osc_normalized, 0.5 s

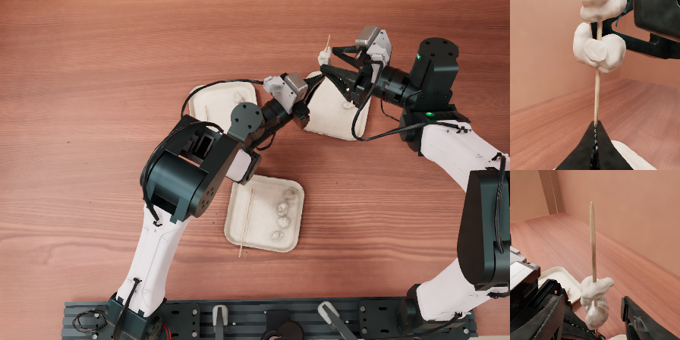R 447 -107 205, 55 81 -19, 82 -57 -2, 43. L 454 -93 128, 58 -80 15, -81 -58 1, 1. Camera 19 28 894, 31 1 -95, -2 -100 -2

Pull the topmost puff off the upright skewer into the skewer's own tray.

[0.037, 0.063, 0.027, 0.001, -0.006, 0.005, 0.16, 0.000, 0.000, 0.000, 0.000, 0.000, 0.000, 1.00]
